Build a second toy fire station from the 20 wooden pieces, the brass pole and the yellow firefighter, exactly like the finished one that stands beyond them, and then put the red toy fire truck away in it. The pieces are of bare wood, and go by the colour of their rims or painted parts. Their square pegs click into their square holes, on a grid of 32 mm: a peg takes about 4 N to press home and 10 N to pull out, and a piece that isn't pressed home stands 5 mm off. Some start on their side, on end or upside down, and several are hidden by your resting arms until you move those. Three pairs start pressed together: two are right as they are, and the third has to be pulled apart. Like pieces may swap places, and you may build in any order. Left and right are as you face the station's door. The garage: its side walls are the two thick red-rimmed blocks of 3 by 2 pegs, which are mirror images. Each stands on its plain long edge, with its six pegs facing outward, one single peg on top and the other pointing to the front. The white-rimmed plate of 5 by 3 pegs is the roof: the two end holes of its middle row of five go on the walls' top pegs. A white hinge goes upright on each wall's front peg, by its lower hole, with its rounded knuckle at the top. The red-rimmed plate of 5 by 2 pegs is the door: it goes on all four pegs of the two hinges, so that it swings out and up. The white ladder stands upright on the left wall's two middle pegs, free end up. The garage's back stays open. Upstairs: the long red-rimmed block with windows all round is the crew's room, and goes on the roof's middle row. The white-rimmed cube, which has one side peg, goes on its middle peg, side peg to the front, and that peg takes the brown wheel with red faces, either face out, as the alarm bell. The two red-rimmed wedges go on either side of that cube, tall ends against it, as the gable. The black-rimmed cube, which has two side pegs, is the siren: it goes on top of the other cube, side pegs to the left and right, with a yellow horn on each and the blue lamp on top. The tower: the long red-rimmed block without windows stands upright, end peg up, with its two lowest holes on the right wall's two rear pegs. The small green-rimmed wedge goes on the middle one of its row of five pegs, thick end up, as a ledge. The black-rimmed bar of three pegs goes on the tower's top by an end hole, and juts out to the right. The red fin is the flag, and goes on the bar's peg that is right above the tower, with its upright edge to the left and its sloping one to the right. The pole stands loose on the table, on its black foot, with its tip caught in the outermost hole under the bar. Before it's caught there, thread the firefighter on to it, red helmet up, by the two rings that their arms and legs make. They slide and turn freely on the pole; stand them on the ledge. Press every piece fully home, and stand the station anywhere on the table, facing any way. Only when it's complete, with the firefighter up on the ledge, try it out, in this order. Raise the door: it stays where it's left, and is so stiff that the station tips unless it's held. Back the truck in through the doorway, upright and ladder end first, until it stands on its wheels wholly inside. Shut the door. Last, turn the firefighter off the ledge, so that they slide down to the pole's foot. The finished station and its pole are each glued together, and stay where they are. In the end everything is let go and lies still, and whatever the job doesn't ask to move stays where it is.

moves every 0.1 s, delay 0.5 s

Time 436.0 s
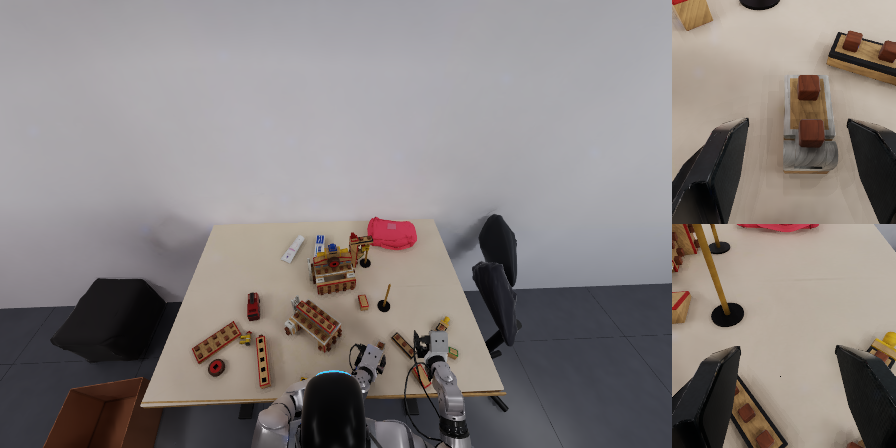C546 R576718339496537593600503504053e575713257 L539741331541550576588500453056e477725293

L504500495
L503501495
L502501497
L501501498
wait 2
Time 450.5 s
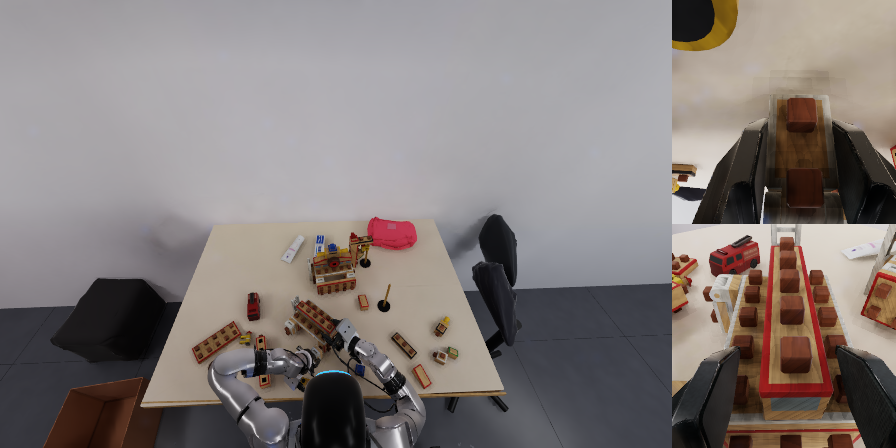C546 R496725345422526558560500580053e558723286 L487745325533586539423501564032e434685299

L496499506
L496499506
L497499506
L497499506
L497499504
L498499503
L498500502
L498500502
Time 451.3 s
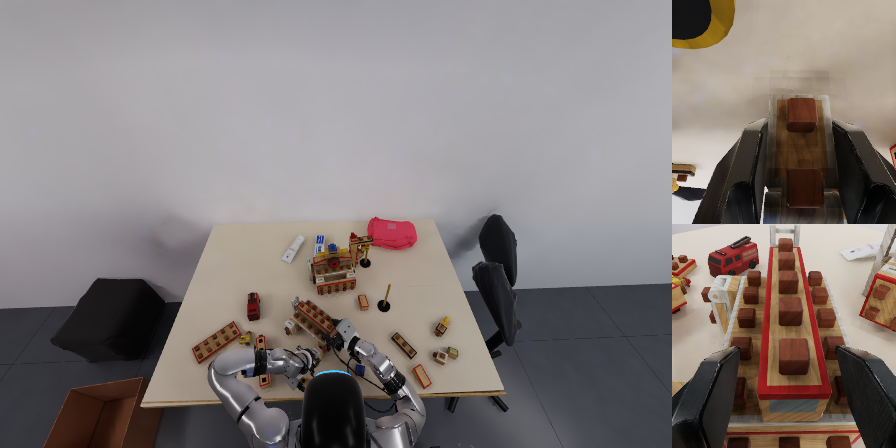C546 R496725345423526558560500580053e558723286 L487745326533586539423500564032e434685299

L498500502
L498500502
L498500502
L498500502
L499500502
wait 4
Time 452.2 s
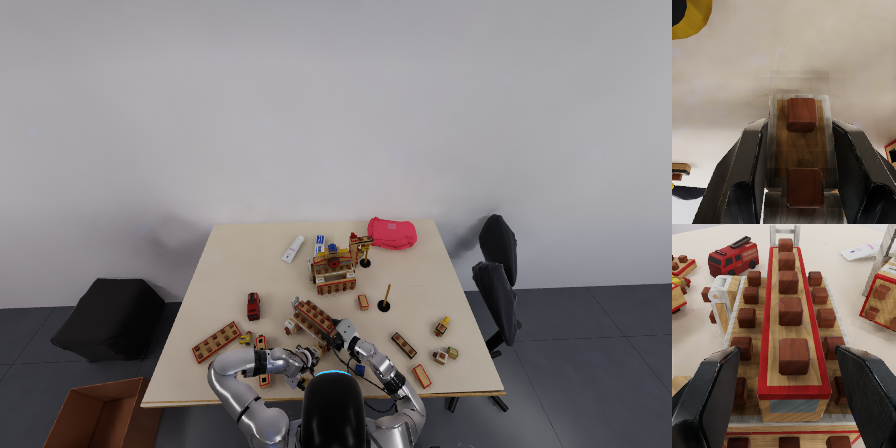C546 R496725345423525558560500580053e558723286 L487745326532586540422500563032e434685299

L500499500
L500500499
hold
L501500499
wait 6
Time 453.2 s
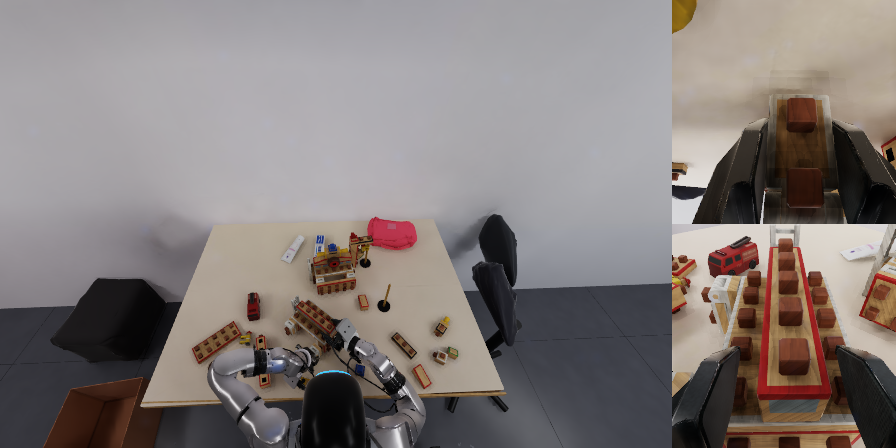C546 R496725345423525558560500580053e558723286 L487745327532586541422500562032e434685299

hold
hold
L500500500499501499490
hold
hold
L498500501
L498500501
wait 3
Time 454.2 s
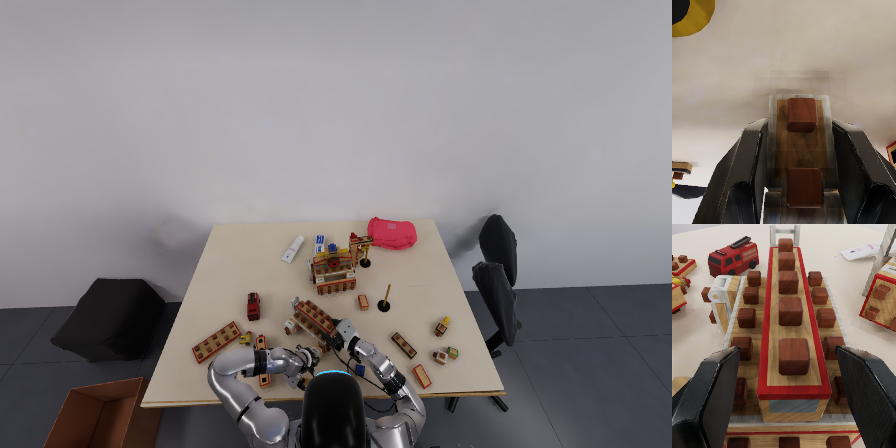C546 R496725345423525558560500580053e558723286 L487745326533586539422501563032e434685299

L500499502
L500499503501500501490
L501499504
L503499504
L504499504501500500490
L503499504
L502499503
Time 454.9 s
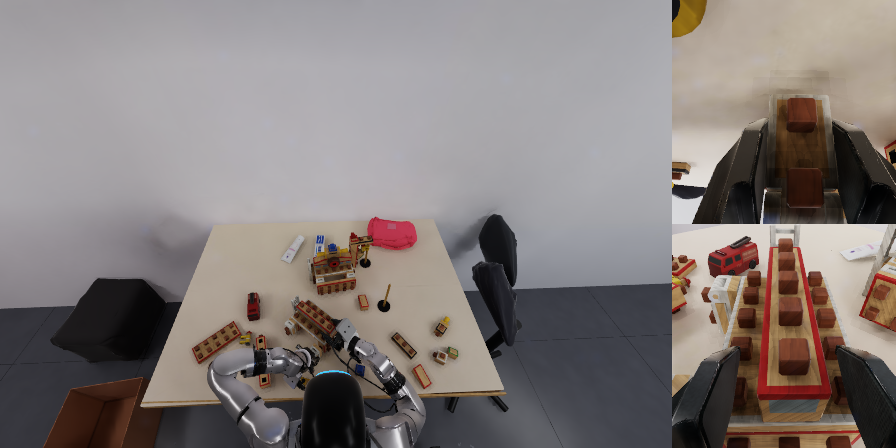C546 R496725345423525558560500580053e558723286 L487745327533586540422501563032e434685299

L502499502
L502498501
L501498501
L501499501
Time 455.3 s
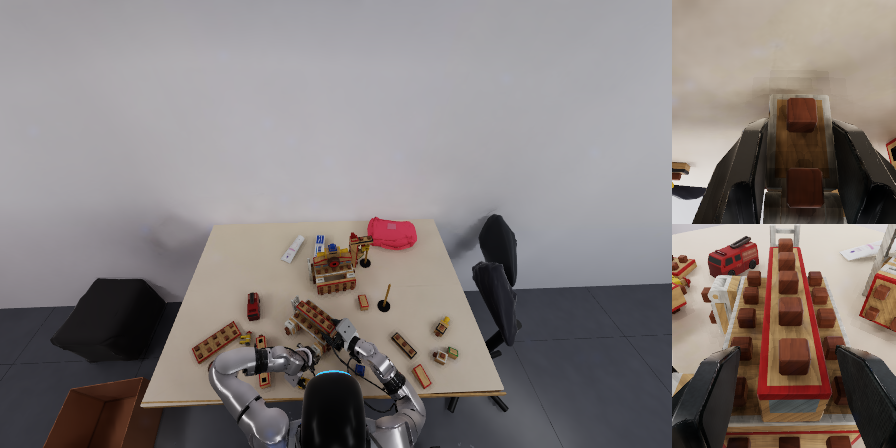C546 R496725345423525558560500580053e558723286 L487745328533586540423500563032e435685300

L501499502
L501498502
L501499501
L501499501
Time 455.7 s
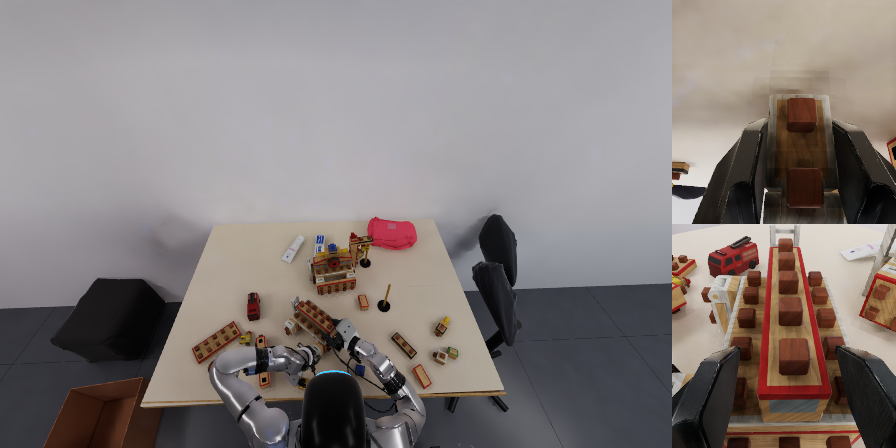C546 R496725345423525558560500580053e558723286 L488745328532586540422500563032e435685300

L501498501
L501499501
L501499501
L501499502
R501500500499501500460 L501499502
R501500500499501500460 L501499501
R500500500499500500461 L501498501
R500499500500500500469 L501498501
R500499500500500500469 L501499501
R500500500500500500469
R498500498499499501490 L503497505501499499490
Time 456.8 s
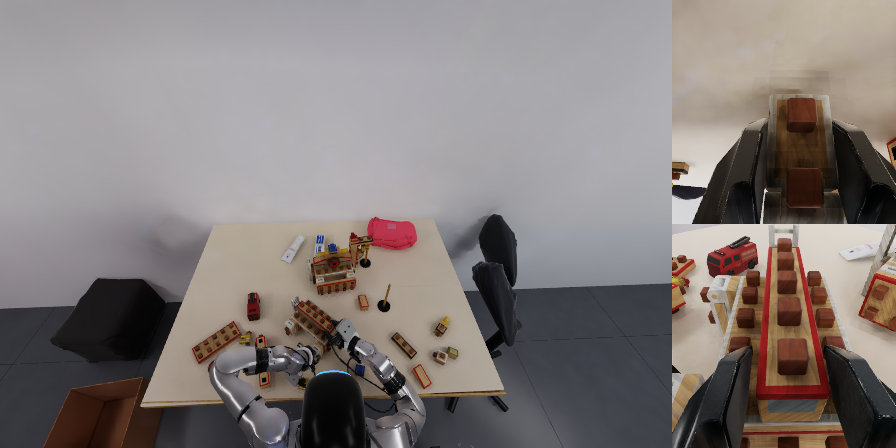C546 R496725345423526558560500580039e558723286 L488745328532586540422500563032e435685300

R496500496499498501490 L505496508502499498490
R495500494498497502490 L507495510503499498490
R493500493498496502490 L508493512503499498490
R493500493498496502490 L507493511503499498490
R493500493498496502490 L506494508503499498490
R494500493498496502490 L505494507503500498490
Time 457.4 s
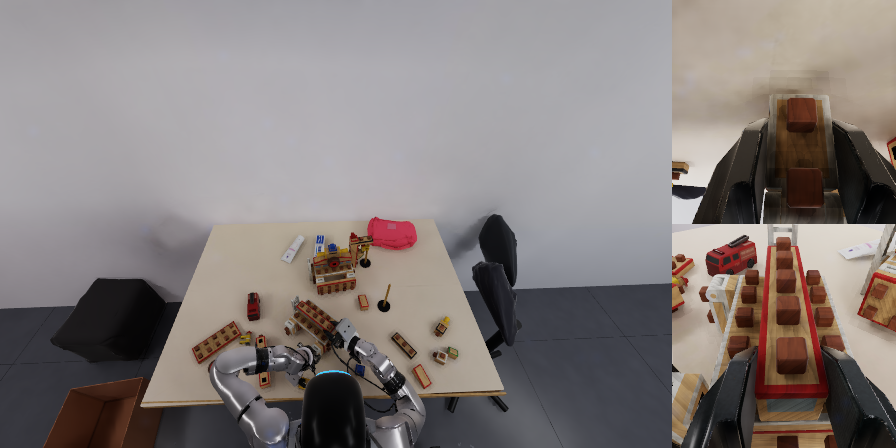C546 R496725345423526559561500579031e558723286 L488745328532586540422500563032e435685300

R495500495498497502490 L504496505502500498490
R497500497499498501490 L502497502501500499490
R499500499499499501490 L501499501500500500490
R500500500500500500490 L500500499
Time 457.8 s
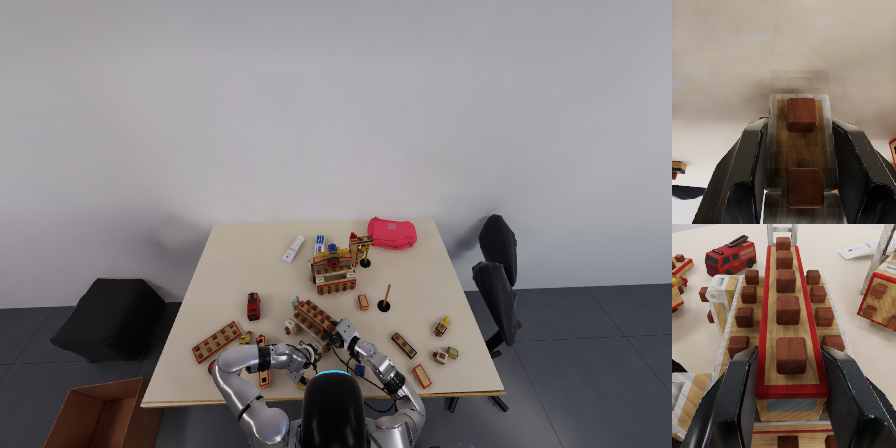C546 R496725345423526559561500579031e558723286 L489745330532586540422500563032e436685301

R501499500 L499501497
L499500498
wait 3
R501499501500501500523 L499500499499500501521
R501500501500501500523 L499500500499500501521
R501500501501501500519 L500501500499500500518
